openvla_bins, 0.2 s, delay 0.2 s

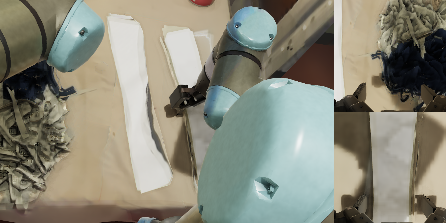R 67 -5 975, -23 41 89, -95 10 -29, 88. L -226 -143 783, -24 40 88, -95 9 -30, 87. Camera 858, 23 -40 -89

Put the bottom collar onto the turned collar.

128 129 129 128 128 128 255 128 128 128 128 128 128 255
